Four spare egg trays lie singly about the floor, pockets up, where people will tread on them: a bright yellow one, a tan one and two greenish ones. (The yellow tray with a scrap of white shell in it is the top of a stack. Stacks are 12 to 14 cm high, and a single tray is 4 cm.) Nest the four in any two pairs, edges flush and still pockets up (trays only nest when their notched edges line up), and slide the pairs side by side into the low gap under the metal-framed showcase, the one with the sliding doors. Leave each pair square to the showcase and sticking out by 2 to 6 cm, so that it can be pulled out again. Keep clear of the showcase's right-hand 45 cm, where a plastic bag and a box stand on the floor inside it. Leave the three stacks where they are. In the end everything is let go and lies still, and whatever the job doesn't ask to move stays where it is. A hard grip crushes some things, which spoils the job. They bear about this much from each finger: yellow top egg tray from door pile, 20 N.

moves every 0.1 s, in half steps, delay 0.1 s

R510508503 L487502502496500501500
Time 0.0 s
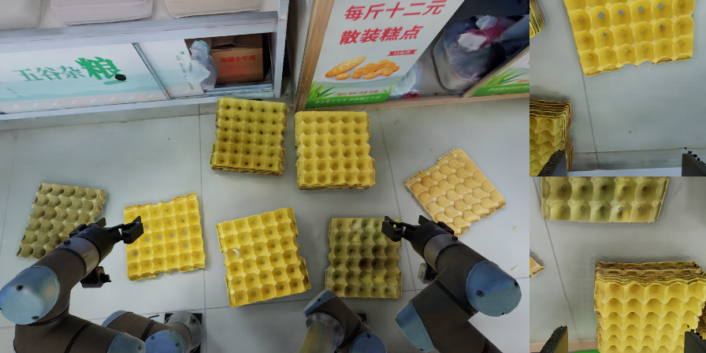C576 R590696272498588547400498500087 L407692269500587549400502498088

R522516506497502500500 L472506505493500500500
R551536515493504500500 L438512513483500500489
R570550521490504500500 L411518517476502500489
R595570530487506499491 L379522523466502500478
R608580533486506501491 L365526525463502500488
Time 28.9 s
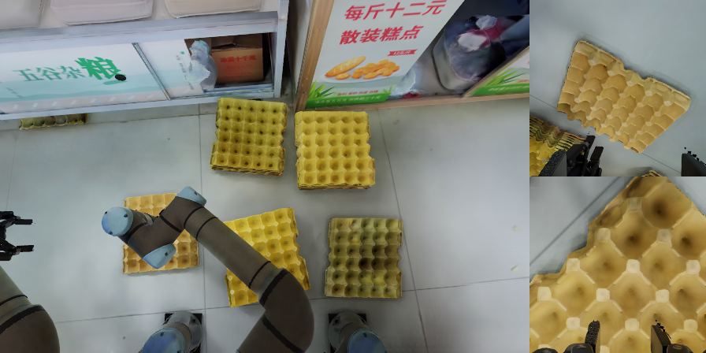C576 R409762268501600500436500423042 L328722260565575507456530585087

R625426489500504500500
R634442487500504500500
R644464485500506500500
R647474485
R650484483501504502500
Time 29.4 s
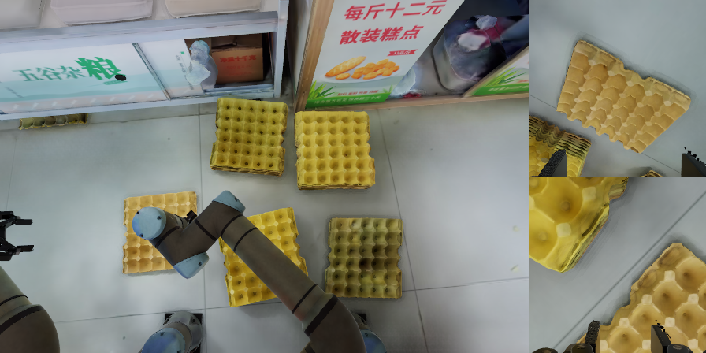C576 R440751265501600500433500426042 L328722260565575507456530585087

R650488483
R650490483501504502500
R649492484
R649494484500504500500
R648496482500504500500
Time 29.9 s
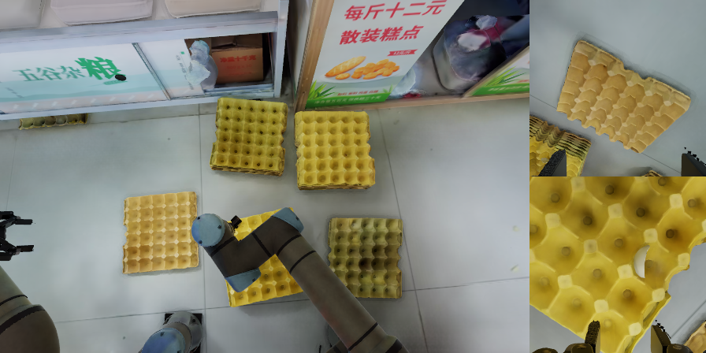C576 R471750261500600500432500427042 L328722260565575507456530585087

R650496483500506500500
R650496483
R650496483501504502500
R649498481
R649500481500504500500
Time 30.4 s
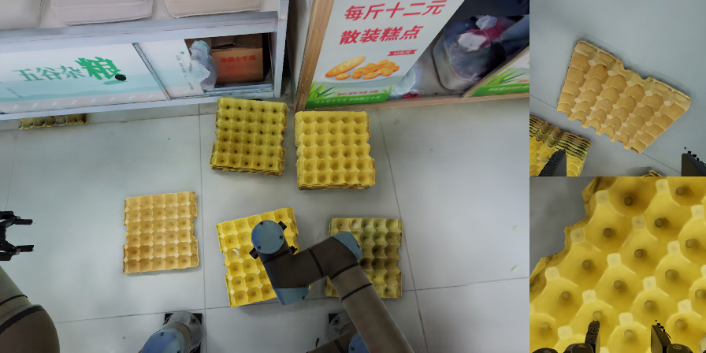C576 R505749258500600500429500429042 L328722260565575507456530585087

R649500481500504500500
R649500481
R651500480501504502500
R648502480
R650504478500506500500
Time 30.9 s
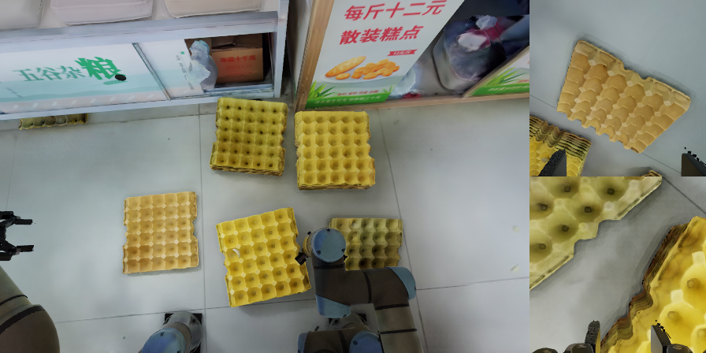C576 R540750253500600500427500431042 L328722260565575507456530585087

R648508480
R650510478500504500500
R646522481500502500500
R644530480500504500500
R633552483
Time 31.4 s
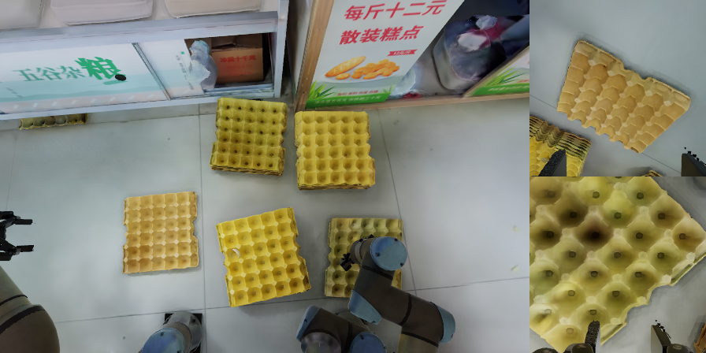C576 R574753249500600500425500434042 L328722260565575507456530585087

R626566483
R602580488
R585580491
R551564495
R532546497
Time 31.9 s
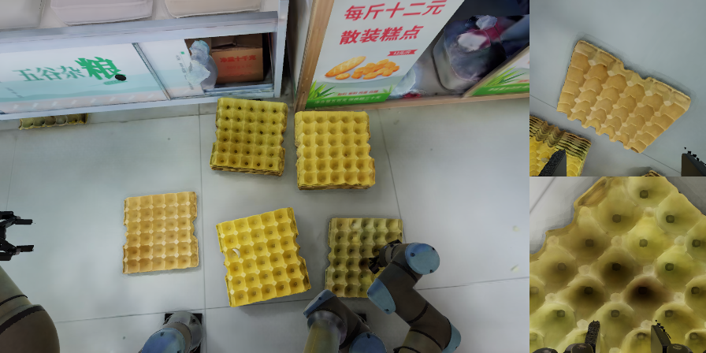C576 R598769246500600500425500434042 L328722260565575507456530585087

R510520500
R506508501
hold
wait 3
R500508500
R498516501
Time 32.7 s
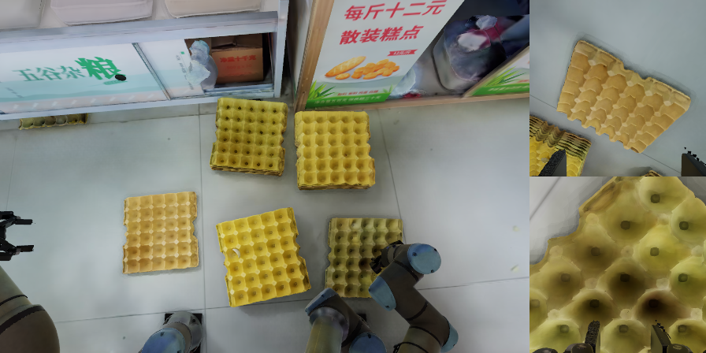C576 R601773246500600500425500434042 L328722260565575507456530585087

R496536498
R495550496
R495560496
R496560498
R496550498
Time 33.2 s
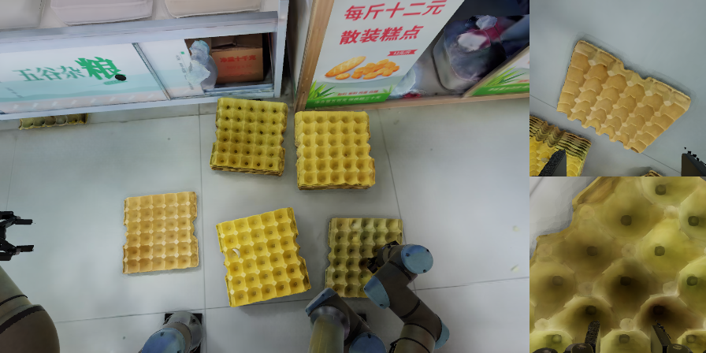C576 R601782246500600500425500434042 L328722260565575507456530585087

R496540498
R499524498500500500460
R499518498500500500460
R499508498500500500460
R499506498500500500476
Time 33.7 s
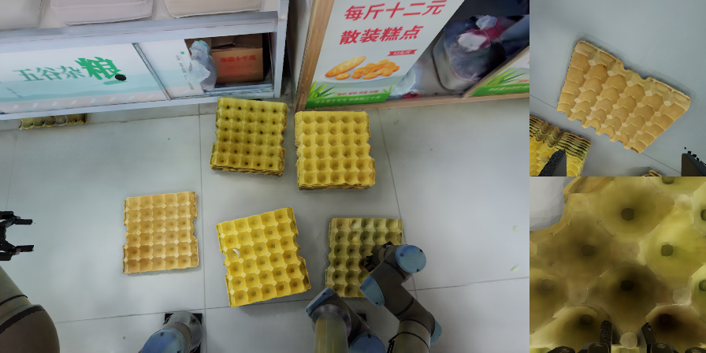C576 R600789245500600500425500434018 L328722260565575507456530585087

R498496497500500500487
R499498498500500500487
R498496497500500500487
hold
hold
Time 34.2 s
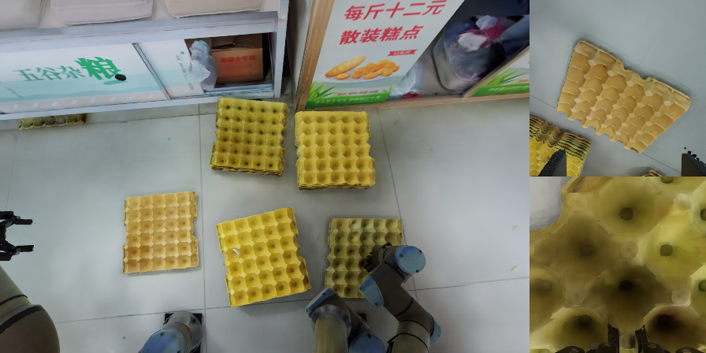C576 R600789245500600500425500434013 L328722260565575507456530585087

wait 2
R500494500
R500486500
R500468500
R500452500
R501444502
R501444502
R501458502
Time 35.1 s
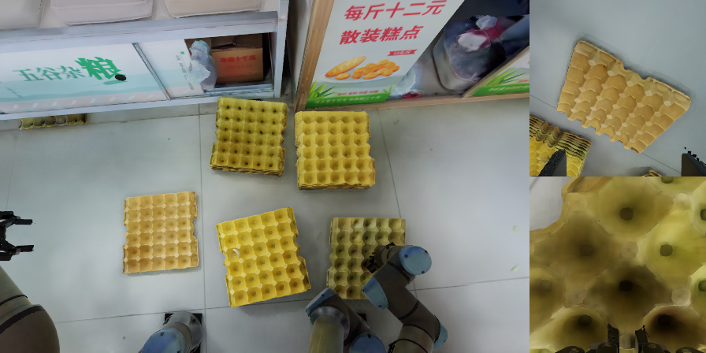C576 R600780245500600500425500434013 L328722260565575507456530585087

R500468500
R500486500
R501492502
hold
hold
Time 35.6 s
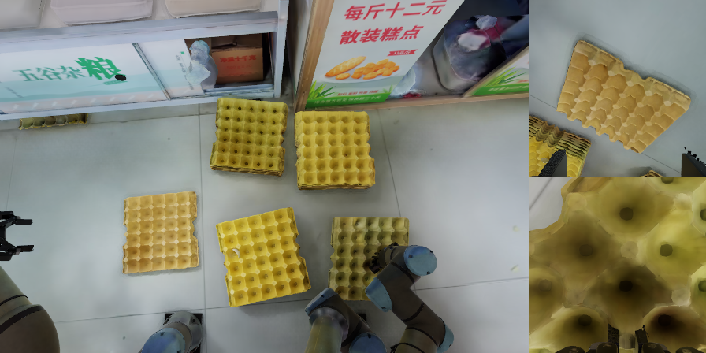C576 R600775245500600500425500434013 L328722260565575507456530585087

R503496510
R506494518
R512478538
R518466549
R518436559
R514418557
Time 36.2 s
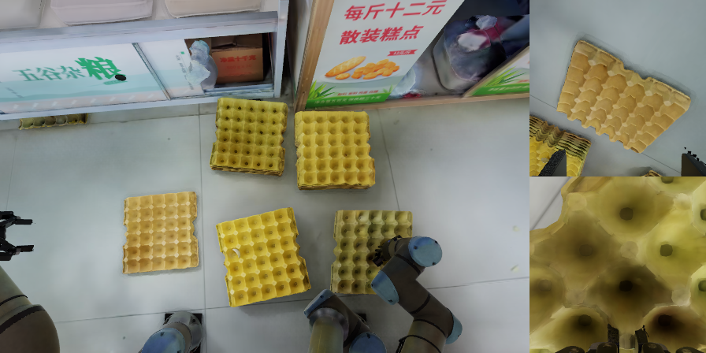C576 R603770252501600500425501434013 L328722260565575507456530585087

R489394550
R466388539498498501490
R425400527
R399416521500496500490
R366448515
